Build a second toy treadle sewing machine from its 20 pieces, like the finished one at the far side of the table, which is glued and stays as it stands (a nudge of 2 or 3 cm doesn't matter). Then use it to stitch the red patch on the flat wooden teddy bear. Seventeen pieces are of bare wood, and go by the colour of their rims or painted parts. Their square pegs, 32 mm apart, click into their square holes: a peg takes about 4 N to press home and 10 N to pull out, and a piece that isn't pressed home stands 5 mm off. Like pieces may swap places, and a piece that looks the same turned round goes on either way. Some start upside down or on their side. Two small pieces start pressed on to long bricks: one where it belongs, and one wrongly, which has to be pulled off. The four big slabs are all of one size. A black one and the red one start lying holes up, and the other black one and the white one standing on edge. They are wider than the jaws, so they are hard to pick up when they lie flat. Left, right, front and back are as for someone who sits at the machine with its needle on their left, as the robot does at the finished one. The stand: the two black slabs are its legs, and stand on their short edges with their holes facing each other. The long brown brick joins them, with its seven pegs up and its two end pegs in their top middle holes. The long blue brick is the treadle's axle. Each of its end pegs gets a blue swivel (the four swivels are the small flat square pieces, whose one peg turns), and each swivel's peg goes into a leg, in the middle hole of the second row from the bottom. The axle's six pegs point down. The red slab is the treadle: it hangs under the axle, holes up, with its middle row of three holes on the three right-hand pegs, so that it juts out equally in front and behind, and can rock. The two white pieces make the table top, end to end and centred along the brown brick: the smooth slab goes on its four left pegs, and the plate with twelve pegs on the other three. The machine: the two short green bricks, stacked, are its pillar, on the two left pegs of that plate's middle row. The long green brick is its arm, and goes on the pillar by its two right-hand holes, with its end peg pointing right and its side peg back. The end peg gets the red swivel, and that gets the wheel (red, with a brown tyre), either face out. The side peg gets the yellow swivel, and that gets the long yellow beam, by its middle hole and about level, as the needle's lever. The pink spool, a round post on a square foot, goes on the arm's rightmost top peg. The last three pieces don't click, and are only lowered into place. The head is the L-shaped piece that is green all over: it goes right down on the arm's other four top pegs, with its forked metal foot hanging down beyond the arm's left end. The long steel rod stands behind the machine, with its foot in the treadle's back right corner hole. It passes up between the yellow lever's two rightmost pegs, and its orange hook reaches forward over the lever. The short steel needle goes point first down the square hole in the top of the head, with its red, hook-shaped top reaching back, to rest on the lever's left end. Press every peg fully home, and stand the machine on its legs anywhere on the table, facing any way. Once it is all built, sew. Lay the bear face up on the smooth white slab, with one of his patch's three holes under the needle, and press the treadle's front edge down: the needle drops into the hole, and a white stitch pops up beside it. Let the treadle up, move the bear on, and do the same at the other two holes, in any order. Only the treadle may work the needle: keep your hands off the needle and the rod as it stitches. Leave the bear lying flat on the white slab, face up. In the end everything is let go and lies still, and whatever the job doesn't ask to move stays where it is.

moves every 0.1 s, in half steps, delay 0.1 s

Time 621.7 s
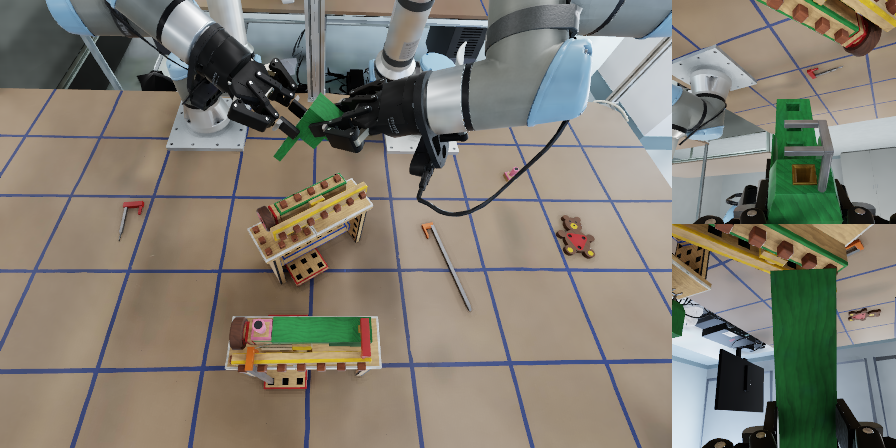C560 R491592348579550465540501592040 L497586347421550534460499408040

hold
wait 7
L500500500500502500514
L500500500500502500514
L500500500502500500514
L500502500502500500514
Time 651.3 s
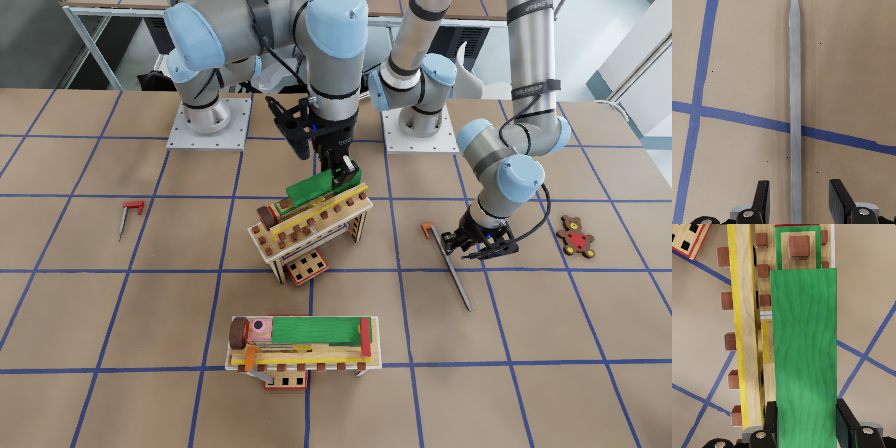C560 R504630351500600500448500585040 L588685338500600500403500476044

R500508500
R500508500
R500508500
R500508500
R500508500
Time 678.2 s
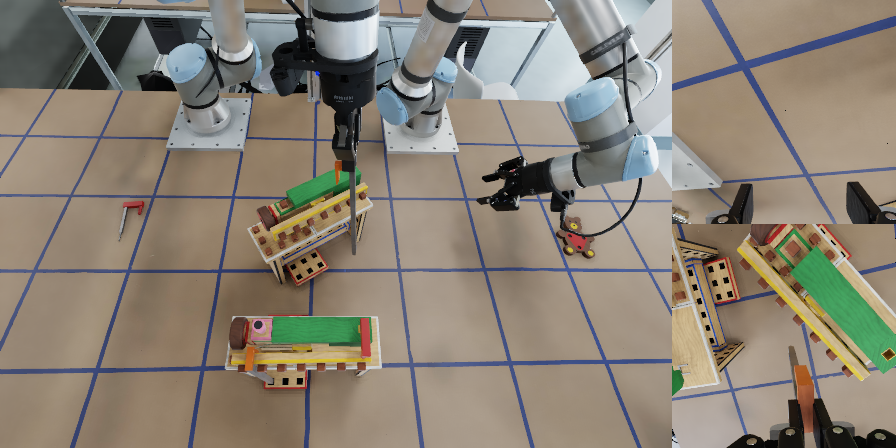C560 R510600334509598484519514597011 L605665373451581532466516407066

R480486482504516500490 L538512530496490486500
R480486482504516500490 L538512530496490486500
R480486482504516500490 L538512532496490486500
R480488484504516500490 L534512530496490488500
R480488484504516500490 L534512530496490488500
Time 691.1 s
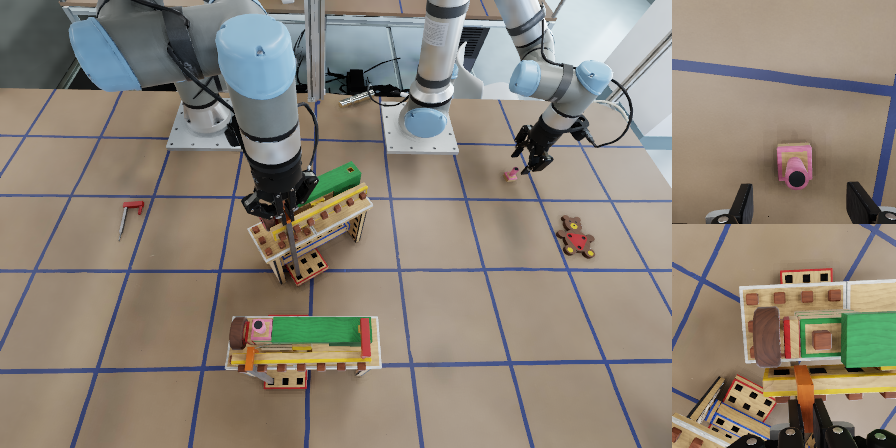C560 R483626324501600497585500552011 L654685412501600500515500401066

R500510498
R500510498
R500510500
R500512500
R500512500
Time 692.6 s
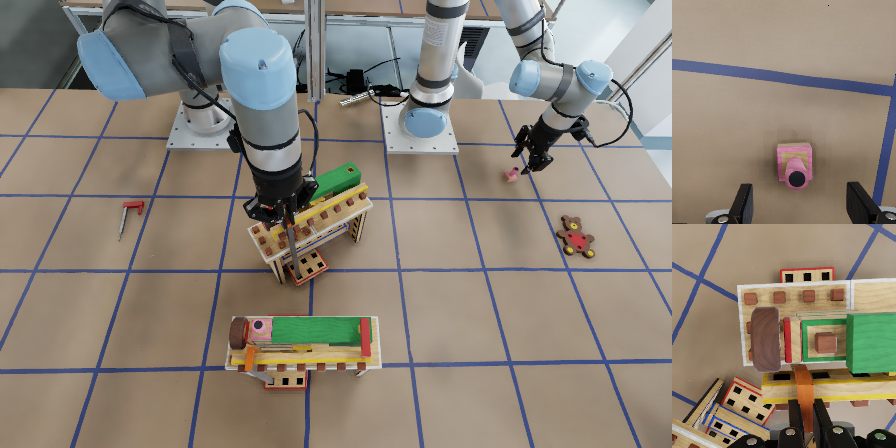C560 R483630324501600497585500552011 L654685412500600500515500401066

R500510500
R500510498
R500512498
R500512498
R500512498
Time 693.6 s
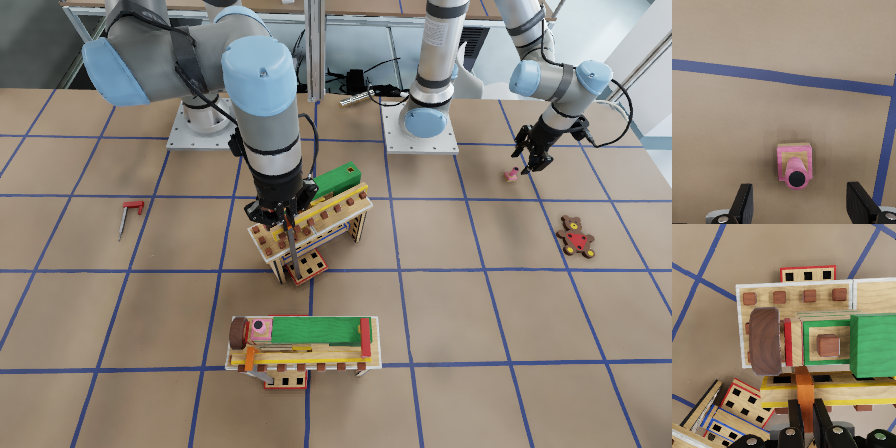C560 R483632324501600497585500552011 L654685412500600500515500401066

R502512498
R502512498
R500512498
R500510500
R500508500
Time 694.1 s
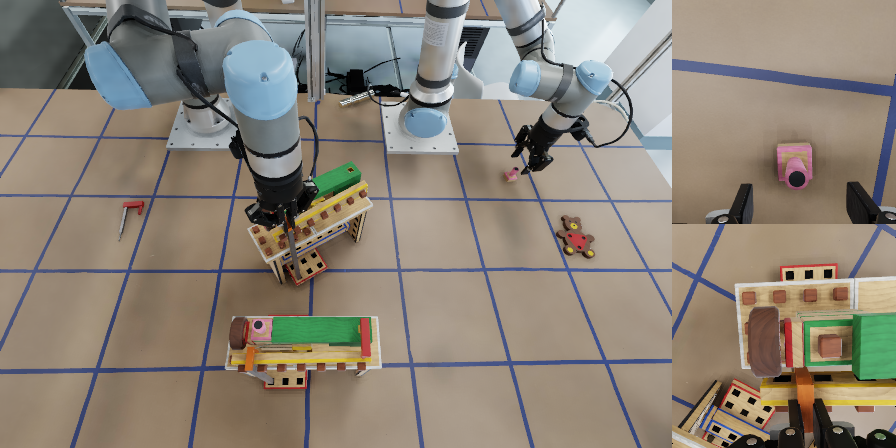C560 R483633324501600497585500552011 L654685412500600500515500401066

R500506500
R500504500
hold
hold
R500502500500500500514
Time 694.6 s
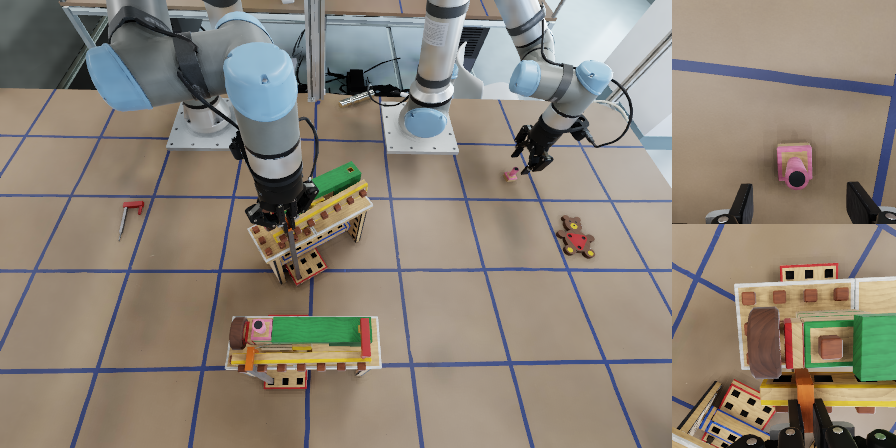C560 R483633324501600497585500552011 L654685412500600500515500401066

R500502500500500500514
R500500500500500500514
R500500500500500500514
R500500500500500500513
hold
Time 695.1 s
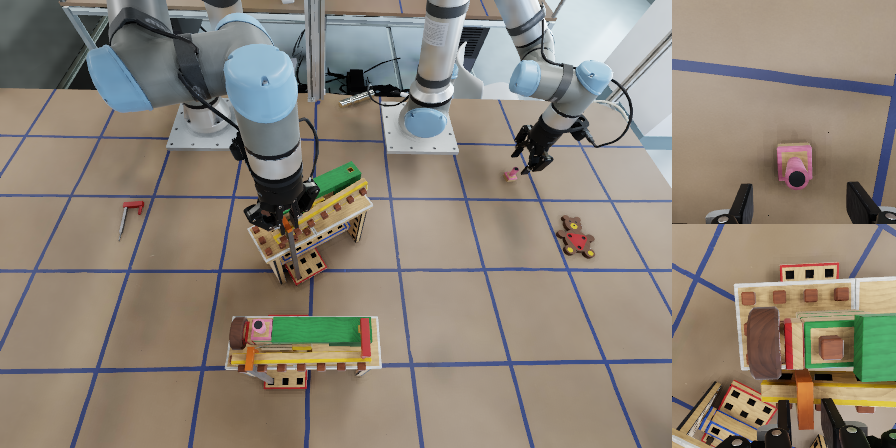C560 R483634324501600497585500552025 L654685412500600500515500401066

hold
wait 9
R500484500 L508492500498500512500
R500470500 L514482502496500524500
R500458500 L518478502496500528500
R500450500 L520478502494500530500
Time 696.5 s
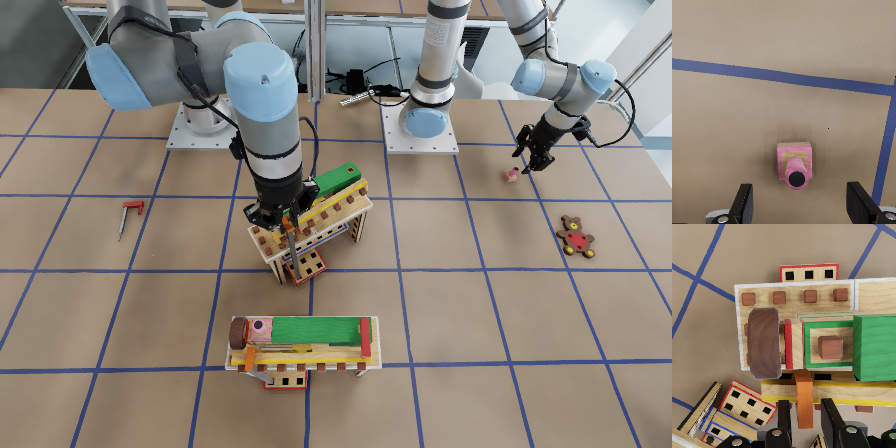C560 R483632324501600498585500552025 L654684412495600499514500401066

R500446502 L518478502496500526500
R500446502 L516480502496500524500
R500448502 L514482502496500522500
R500460500 L512488502498500516500
R500464500 L508494502498500512500
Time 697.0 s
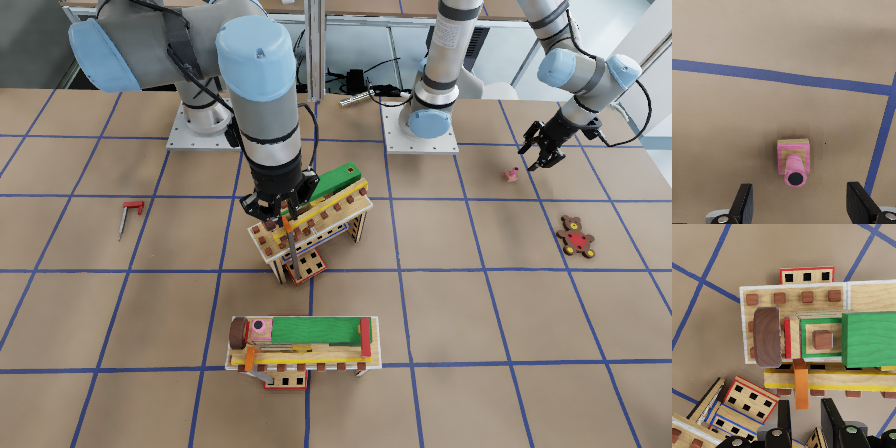C560 R483626324501600498585500552025 L657682413483598498514500401066

R500466500 L506502502498500508500
R500466500 L504506500498500506500
R500466500 L502508500
R500468500 L502508500
R500470500 L502508500500498504500
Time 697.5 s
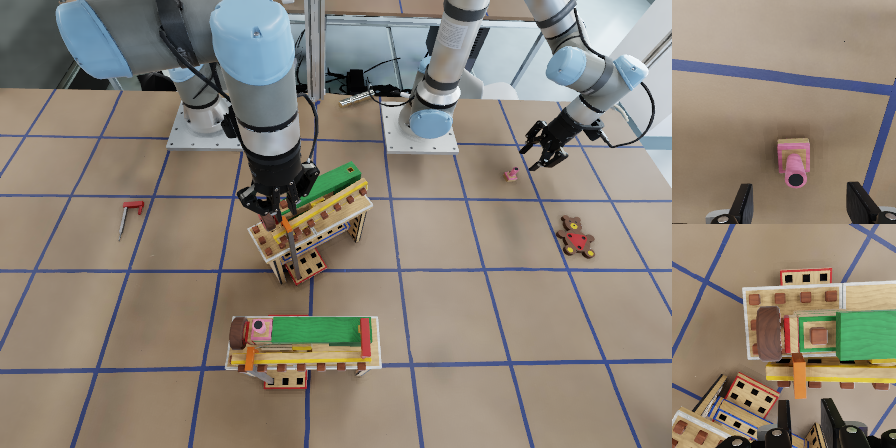C560 R483621324501600498585500552025 L657682413478598497514500401066

R500472500 L502508500
R502476500 L502508500
R502478500 L502506500
R502480500 L500506500
R500482500 L502504500500500502500
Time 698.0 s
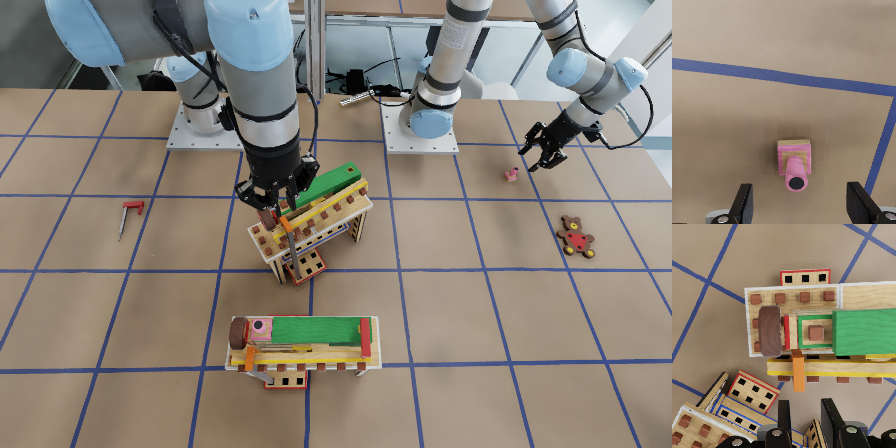C560 R483617324501600498585500552025 L657683413477597497515500401066

R500484500 L502504500
R500486500 L502504500
R500486500 L502504500
R502488500
R502488500 L502504500
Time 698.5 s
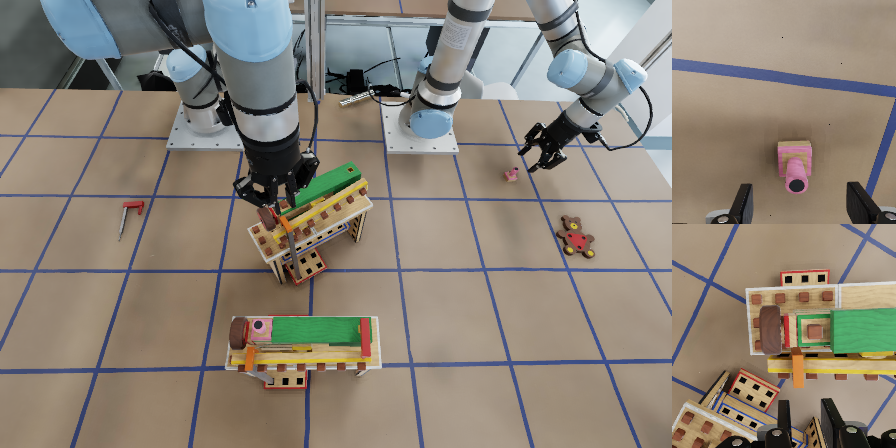C560 R483615324501600498585500552025 L657684413476597497515500401066

R502488500
R502490500 L502504500498500502500
R502490500
R502490500
R500490500 L500502500
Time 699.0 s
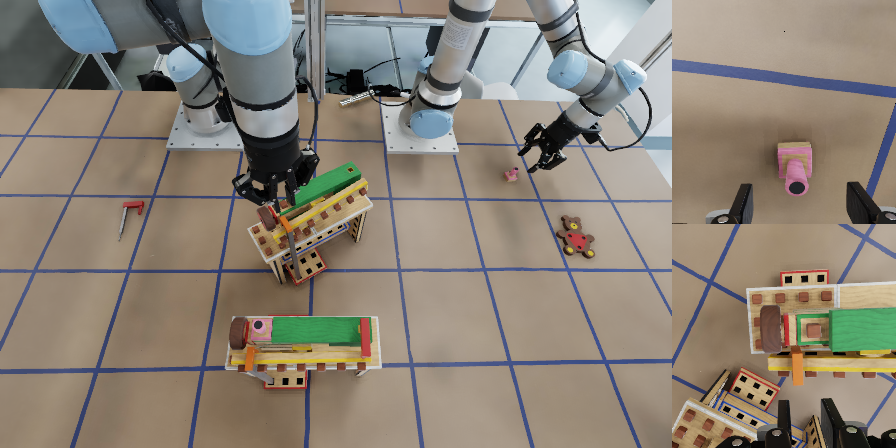C560 R483614324501600498585500552025 L657684413475597496515500401066

R500490500 L500502500
R500490500 L500502500
R502492500 L500502500
R502494500
R502496500
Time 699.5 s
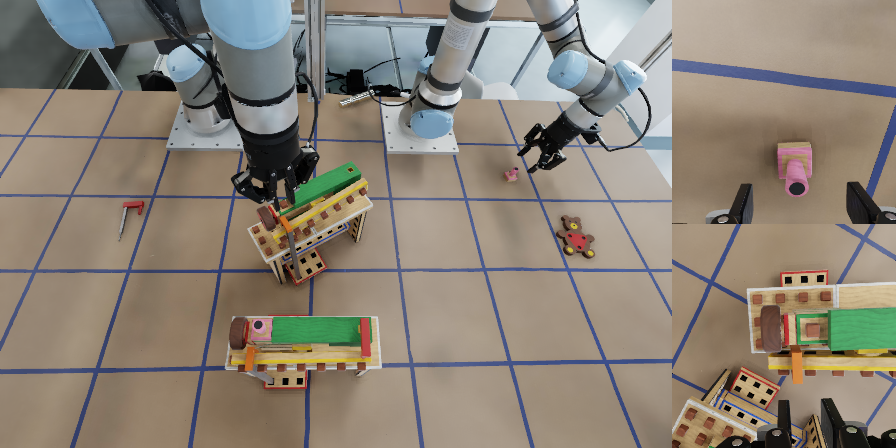C560 R483613324501600498585500552025 L657685413475597496515500401066

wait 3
L496512500
L494522500500498500500
L492528498500496502500
L492528498
L492528498
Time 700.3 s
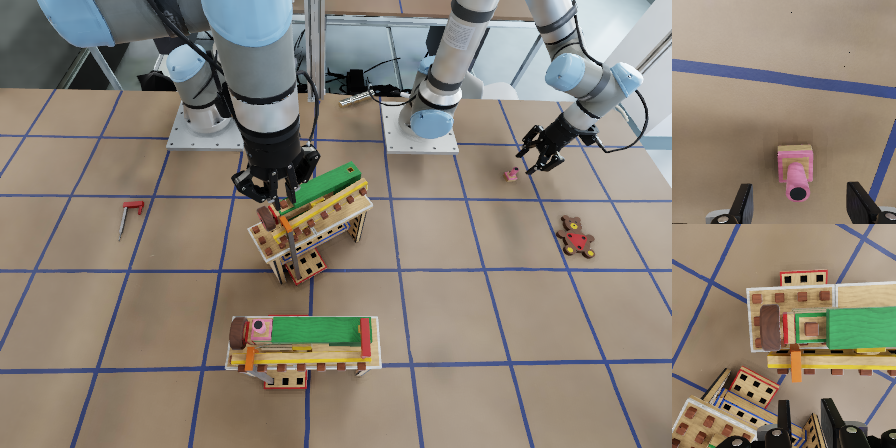C560 R483612324501600497585500552025 L657687413475597496515500401066

L492526498
L492526498
L492524498
L494524498
L494522498
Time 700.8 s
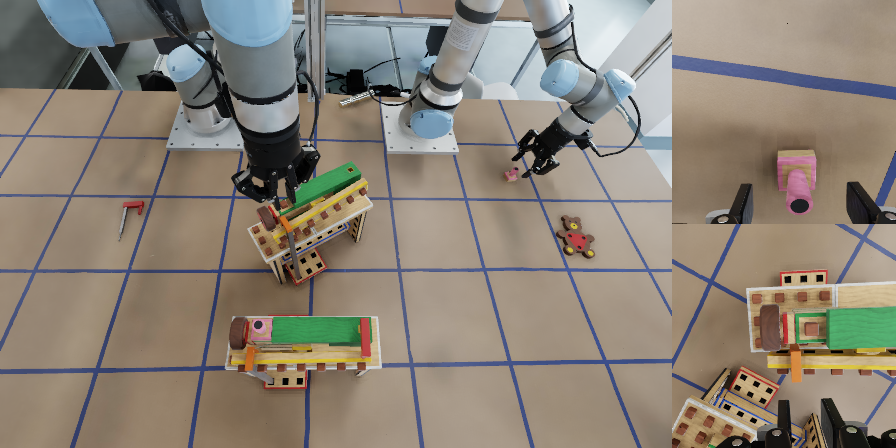C560 R483612324501600497585500552025 L656691413474597496517500401066

L494520498
L494518498
L494516498
L496514498
L496512498
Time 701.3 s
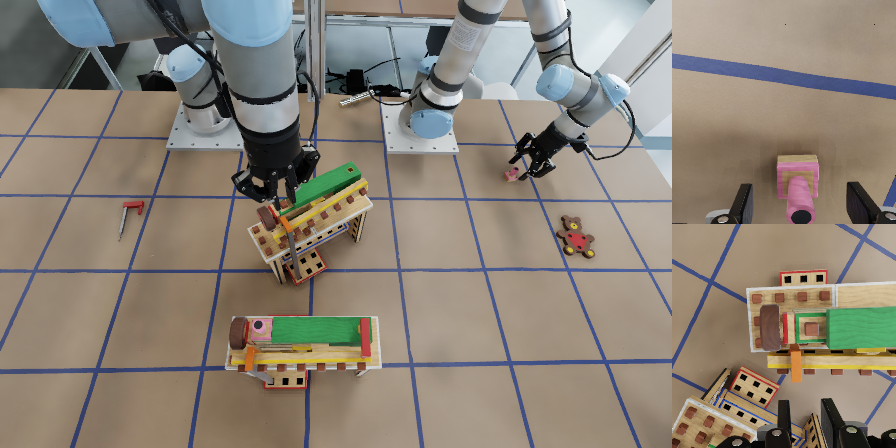C560 R483612324501600497585500552025 L655694413474597495517500401066

L496512498
L496510498
L498510500
L498508500
L498508500
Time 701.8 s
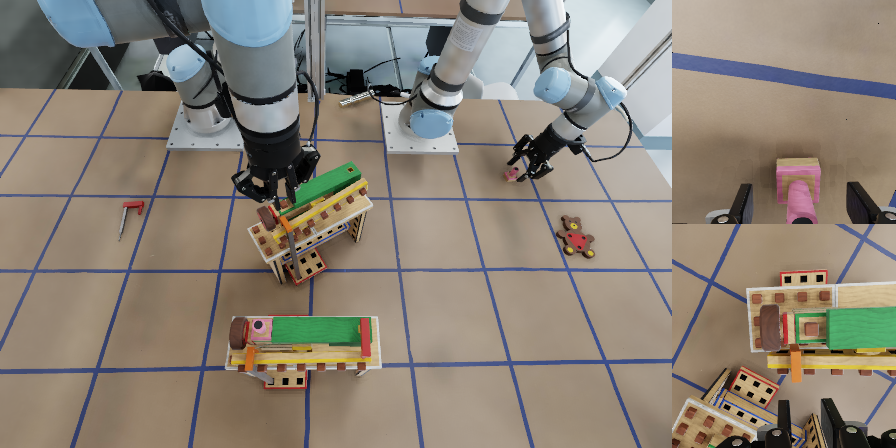C560 R483612324501600498585500552025 L655696412474597495517500401066

L498508498
L498508498
L498508498
L496508498
L496508498
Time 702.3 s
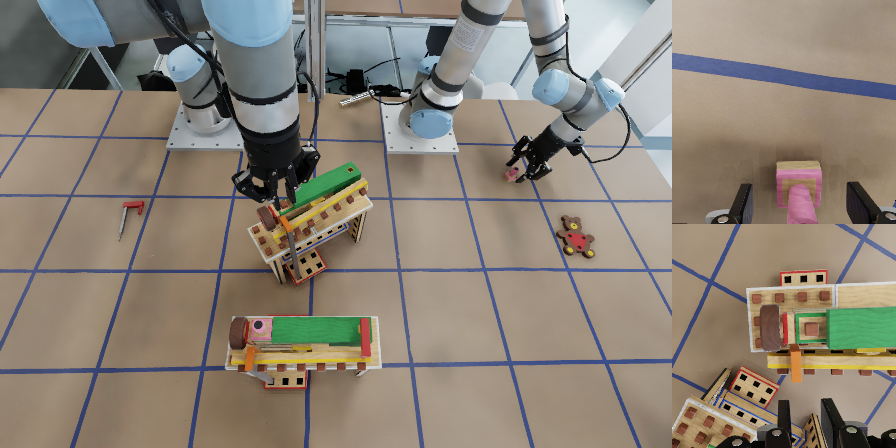C560 R483612324501600498585500552025 L654697412474597495517500401066

L496508500
L498508500
L498506500
L498504498
hold
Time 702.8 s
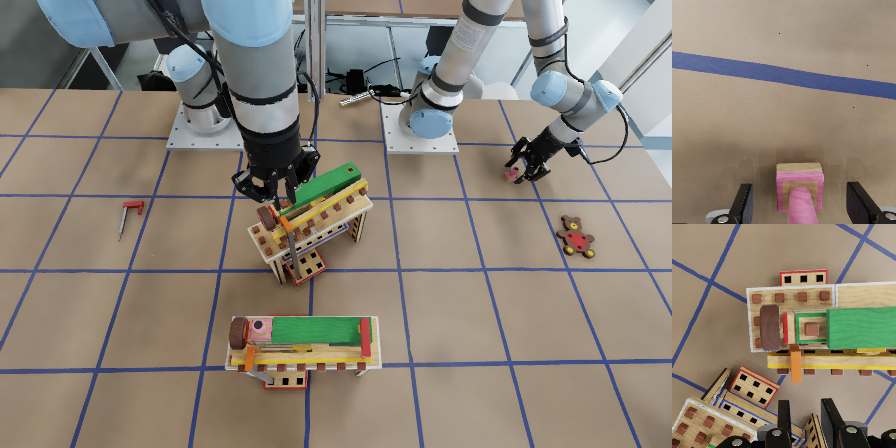C560 R483612324501600498585500552025 L654698412474597495517500401066

L500502498500500500460
L500502498500500500460
L500500500500500500460
hold
L500500500500500500460
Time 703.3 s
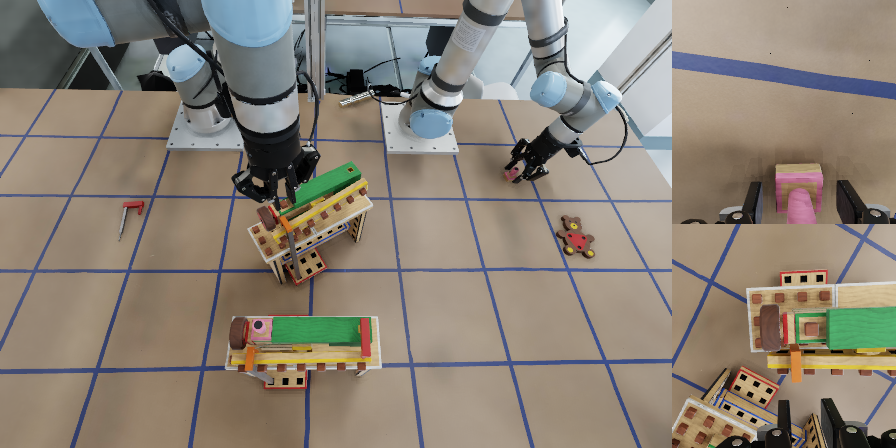C560 R483612324501600498585500552025 L654698412474597495517500401039

L500500500500500500462
L500500500500500500470
L500500500500500500470
L500500500500500500470
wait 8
R490504502500496500517 L500488500
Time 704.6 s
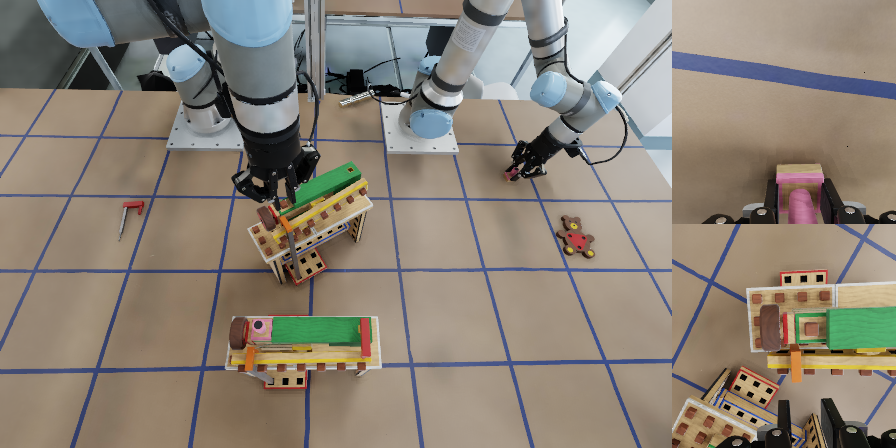C560 R483612324501600498585500552025 L654698412474597495517500401031

R482510506500490500517 L498476500
R472514508500484500517 L498464500
R468514510500480500517 L500456500
R468516510500480500510 L496454498
R468516510500480500500 L492452496
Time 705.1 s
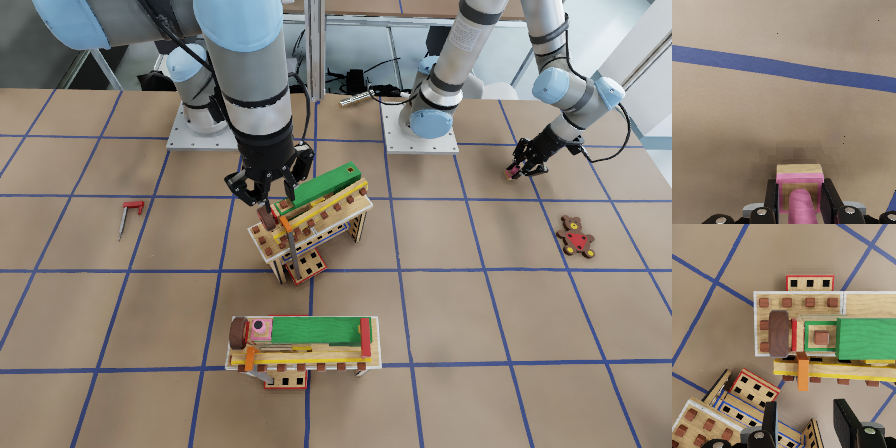C560 R480614325501600498582500557041 L653695412474596496517500401031

R468514508500480500500 L488452494
R470514508500480500500 L486452492
R470514508498480500500 L484452490
R470514510498482500500 L482452490
R470514510498482500500 L482452490
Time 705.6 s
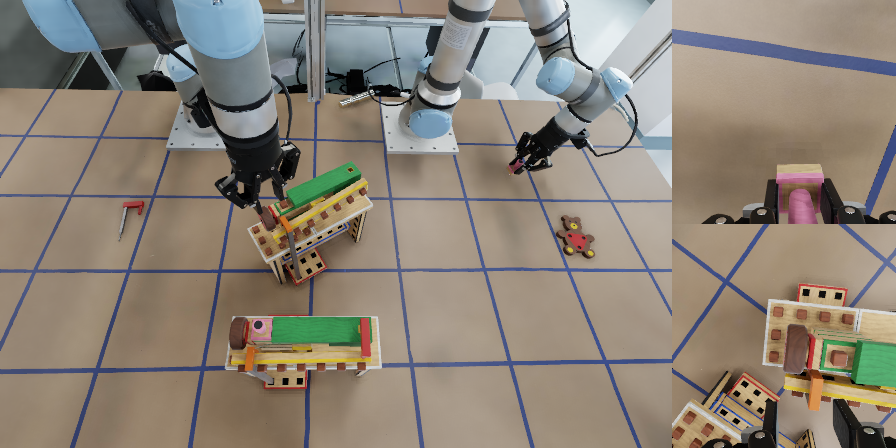C560 R476617326501600498576500565041 L651688411474596496517500401031

R476512508500486500500 L486462492
R476512506500486500500 L486464492
R478512506500486500500 L484464492
R476512508500484500500 L482460492
R474512508500484500500 L480458490
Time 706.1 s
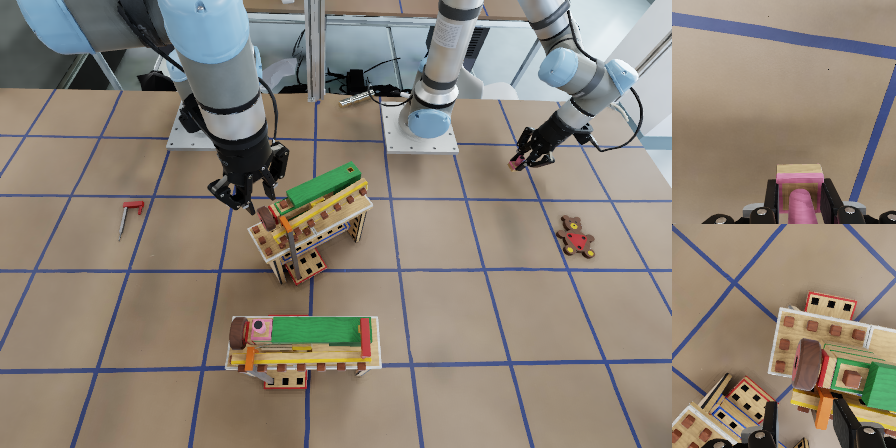C560 R471619327501600498570501572041 L649682410474596496517500401031

R474512508500484500500 L480456490
R472512508500482498500 L480456490
R472514508500482498500 L478456490
R474512508500484498500 L480458490
R474512508500484500500 L480458490
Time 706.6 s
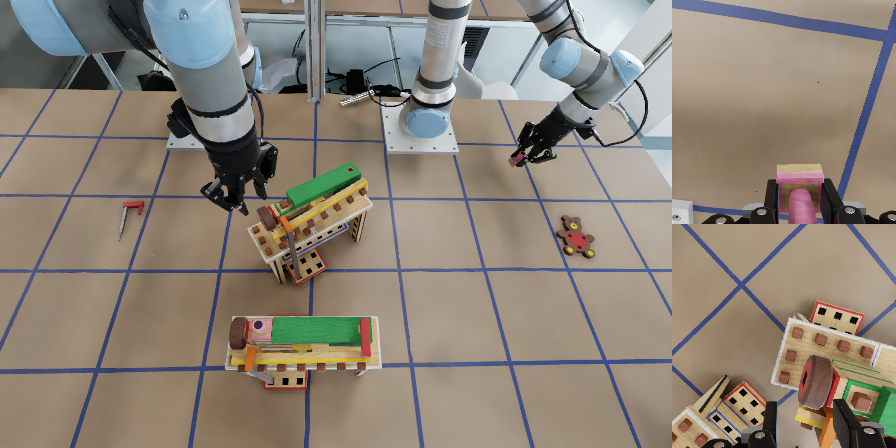C560 R467621329502600498563500578041 L645675409474596496517500401031

R474512508500484500500 L480456490
R474512508500484500500 L478456490
R474514508500482500500 L478456490
R472514508500482500500 L478456490
R472514508500482500500 L478456490
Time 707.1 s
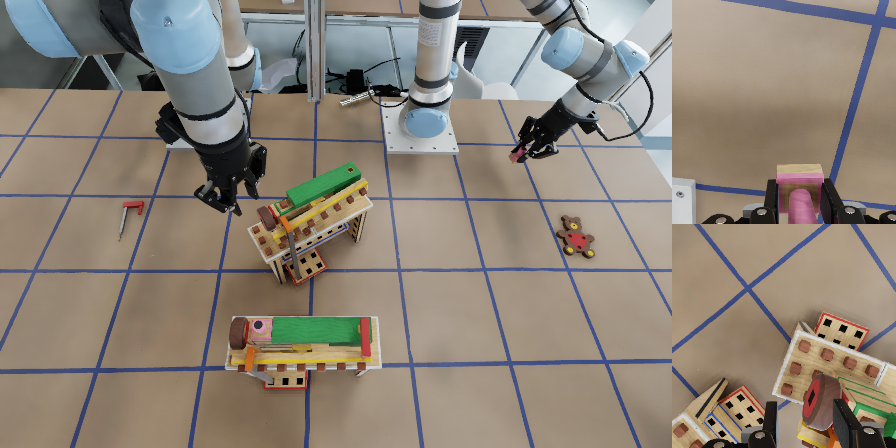C560 R463623330502600499556500583041 L642669407474596496517500401031

R472514508500482500500 L478454488
R474512508498484500500 L478458490
R474512508498484500500 L478458490
R474512508498484500500 L478458490
R474514508500484500500 L478456490
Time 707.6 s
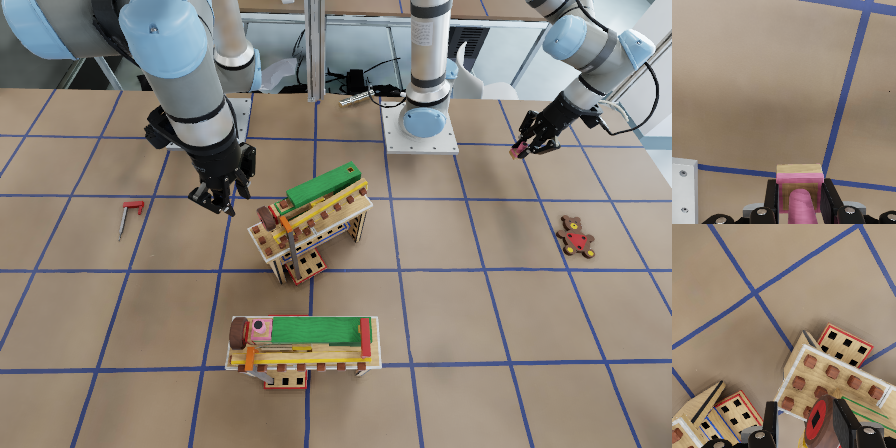C560 R459625331502600498548500588041 L639663406474596496517500401031

R474514508500484500500 L478456488
R472514508500484500500 L478454488
R472514508500482500500 L478454488
R472514508500482500500 L478454490
R474512508500484500500 L478458490
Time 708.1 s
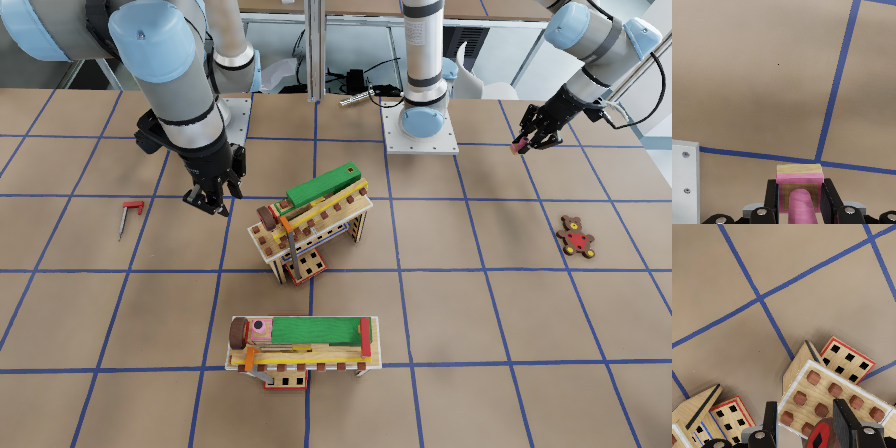C560 R455628332502600499540500591041 L635657404474596496517500401031

R474512508500484498500 L478458490
R474512508500484498500 L478458490
R474514508500484498500 L478456490
R474514508500482500500 L478456490500498498490
R474514508500482500500 L476456490
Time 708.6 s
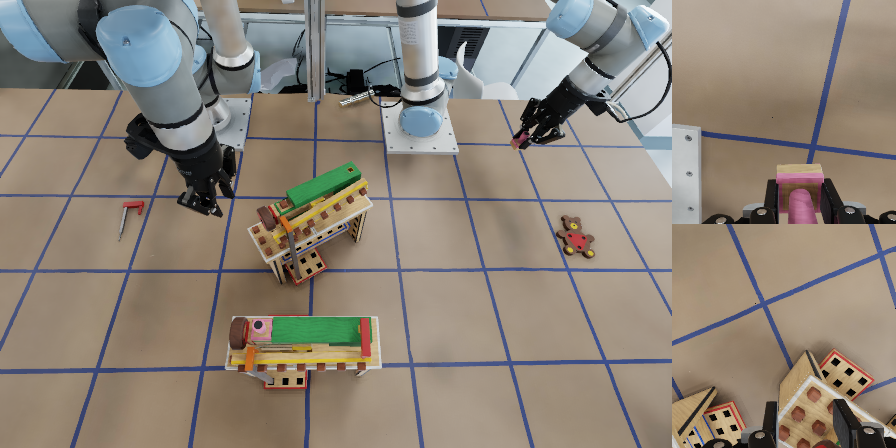C560 R451630333503600499533500594041 L632651403474596496517500401031

R474514508500482500500 L476456490
R472514508500482500500 L476456490500496500490
R474512508500484500500 L478458490
R474512508500484500500 L478458490
R474512508500484500500 L478456490
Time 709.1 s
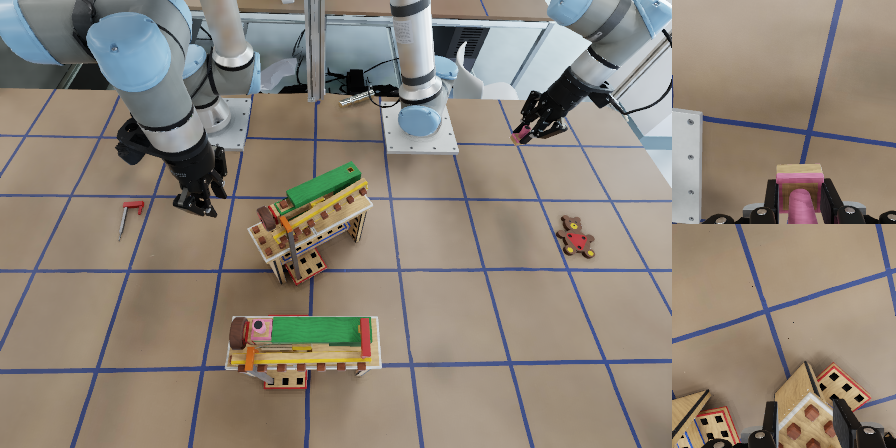C560 R447632334503600500524500597041 L628644401474597495518500402031

R474514508498484500500 L478456490
R472514508498484500500 L478456488500498498490
R472514508498484500500 L478456488
R472514508500482500500 L476454488500496498490
R472514508500482500500 L476454490
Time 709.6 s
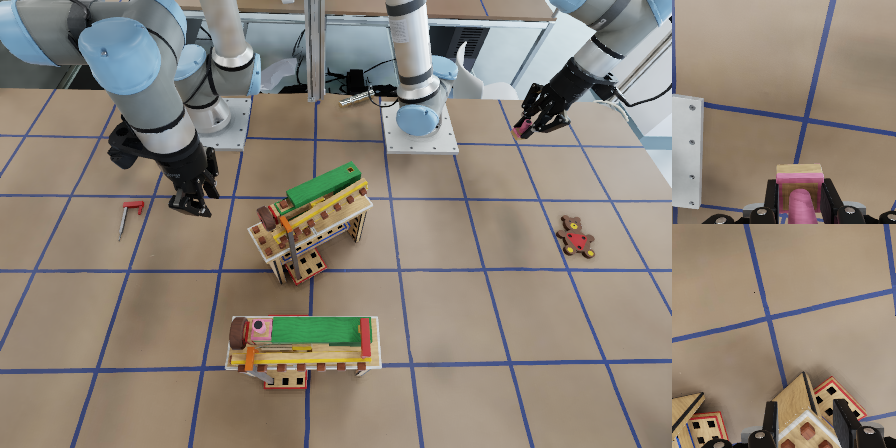C560 R443634335503600499515500599041 L625638400475597495519500402031

R474512508500484500500 L478458490
R474512508500484500500 L478458490500496500490
R474512508500484500500 L478458490
R474514508500484500500 L478456490
R474514508500482500500 L476456490
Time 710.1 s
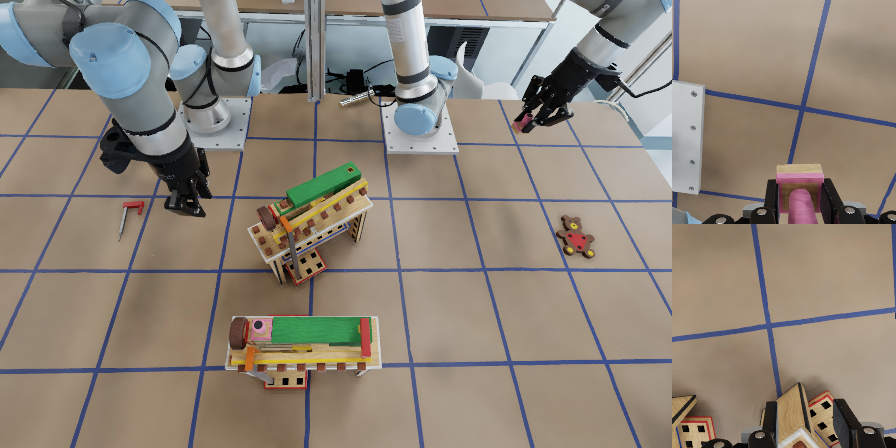C560 R439636336502600500508500600041 L622633399475597495521500402031

R474514508500482500500 L476456490500496500490
R474514508500482498500 L476456490
R472514508500482498500 L476454490
R474512508500484498500 L478458490
R474512508500484500500 L478456490
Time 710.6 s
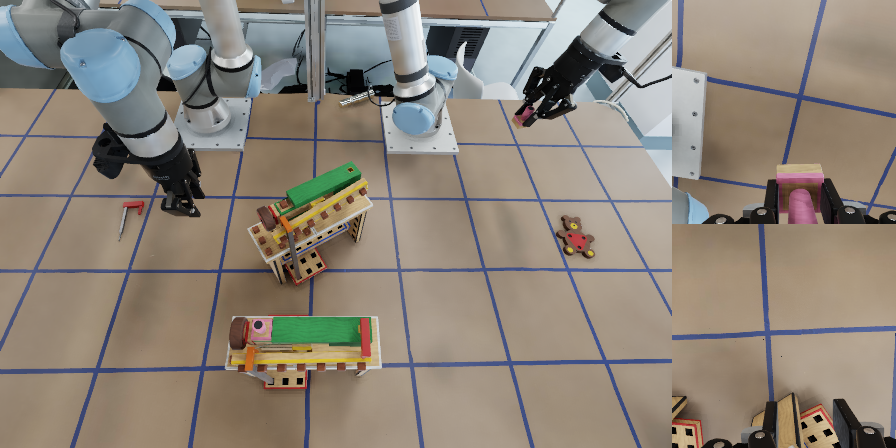C560 R435639338503600500497500600041 L618626397475597495522500403031

R474512508500484500500 L478458490498498500490
R474514508500484500500 L476456490
R472514508500484500500 L476456490498496500490
R472514508498484500500 L476456490
R472514508498482500500 L476456490
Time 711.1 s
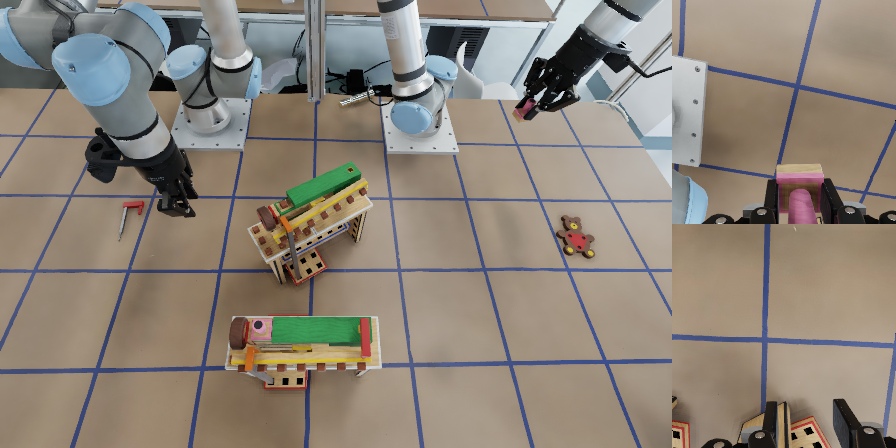C560 R431641339503600501489500599041 L615620395475597494524500403031

R472514508498482500500 L476456490500496500490
R474514506500484500500 L478458490
R474514506500484500500 L476458488
R474514508500484500500 L474460488
R474514508500484500500 L472462488500496500490
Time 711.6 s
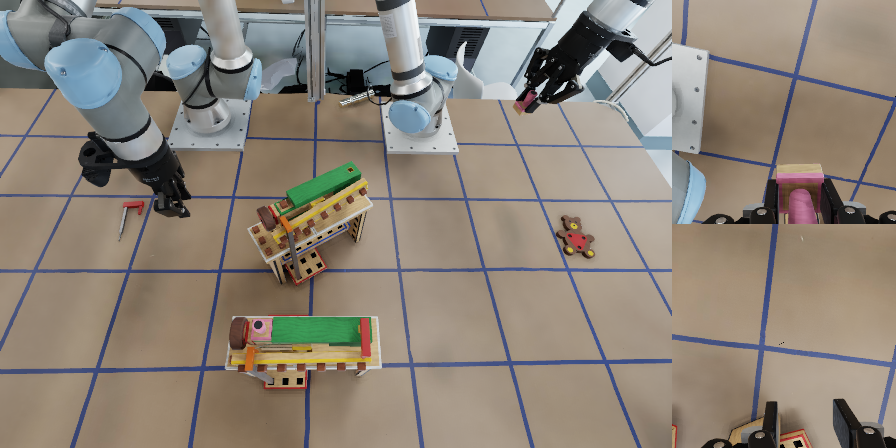C560 R427643340503600500481500598041 L611614394475596493525500403031

R472514508500482500500 L470462486
R472514508500482500500 L468462486
R472514508500482500500 L468462486
R472514508500482500500 L468462486500498498490
R474512508500484500500 L470464488
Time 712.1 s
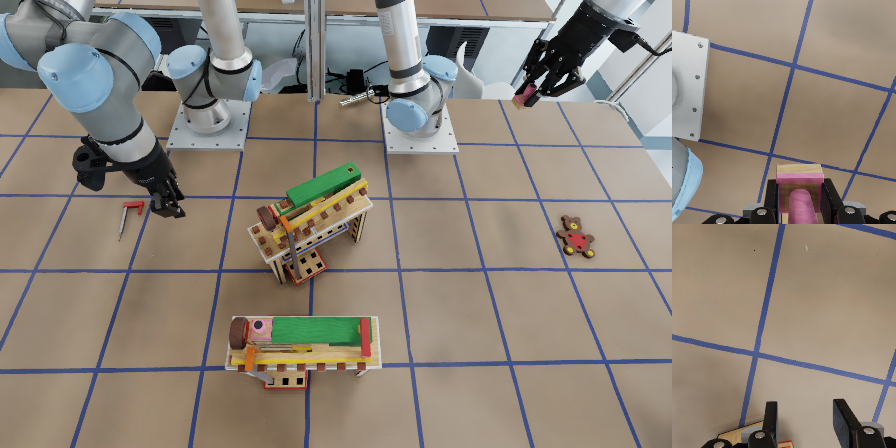C560 R423645341503600501472500596041 L607608392475596493526500404031

R474512508500484500500 L468468486500496500490
R474512508500484500500 L466472486
R472514508500484500500 L462476484
R472514508500484500500 L460478482
R472514508498482500500 L458478482500496500490
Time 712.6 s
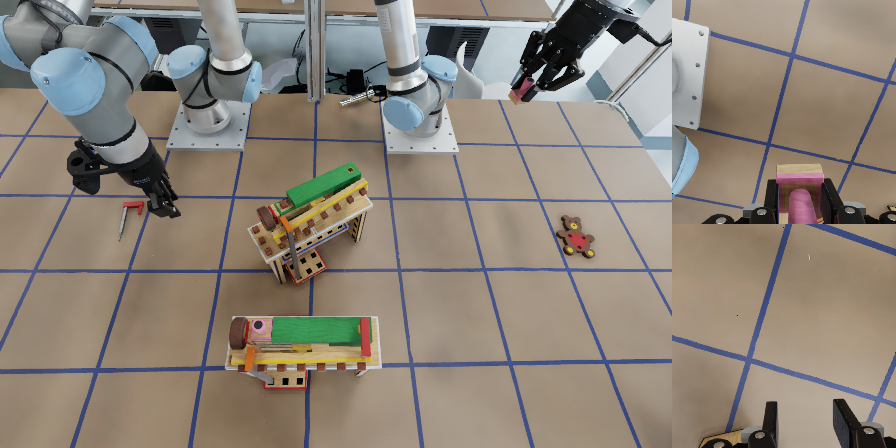C560 R419647342503600501463500593041 L601604390475597493528500404031

R472514508498482500500 L458478482
R472514508498482500500 L458478482
R474514508500484500500 L462480482
R474514506500484500500 L460486482
R474514506500484500500 L460490482500498500490
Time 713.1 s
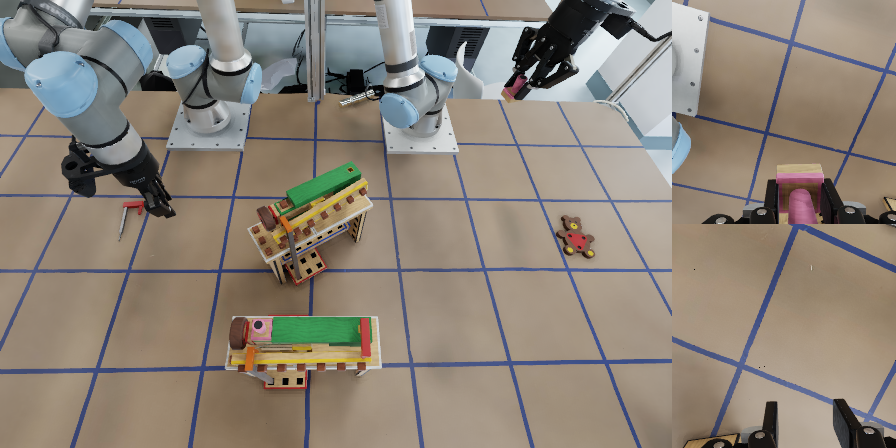C560 R415649344503600501455500589041 L595601387475597492529500404031

R472514508500484500500 L458492480
R472514508500484500500 L456494480498496500490
R472514508500482500500 L456494480
R472514508500482500500 L456494480
R472514508500482500500 L454496480500496500490
